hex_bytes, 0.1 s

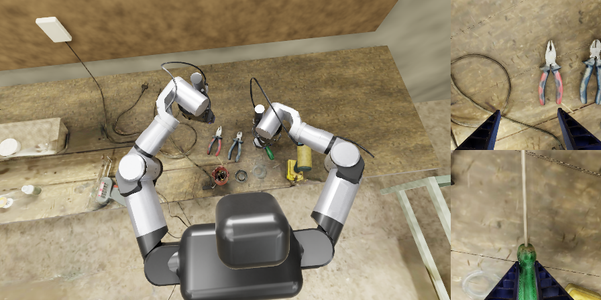R 183 1014 369, 5 100 7, 91 -7 40, 18. L -110 871 434, 6 97 23, 97 0 -26, 62. Camera 1083, -1 95 33, 100 1 0

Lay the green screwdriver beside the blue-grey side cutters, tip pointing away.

7E47BD8068057F08E4FFF800800800800800800649
